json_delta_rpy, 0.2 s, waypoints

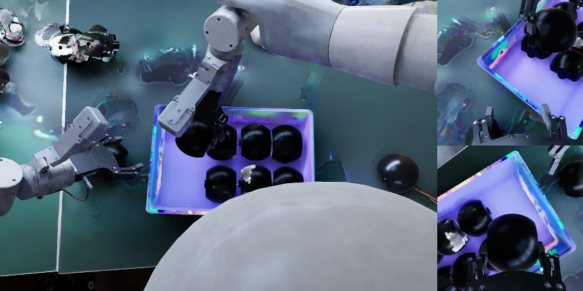R 354 69 157, -37 26 -89, 57 82 1, 68. L 318 225 127, 37 -61 -70, -80 -59 9, 70. Camera 110 44 899, 27 -1 -96, -5 -100 0

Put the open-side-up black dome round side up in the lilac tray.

{"right": {"position": {"x": 4.0, "y": 12.3, "z": -8.4}, "rotation": {"roll": -4.4, "pitch": -5.8, "yaw": 6.7}, "grip": 0.39}, "left": {"position": {"x": 1.9, "y": 23.3, "z": -5.4}, "rotation": {"roll": 4.6, "pitch": 3.8, "yaw": 5.2}, "grip": 1.00}}
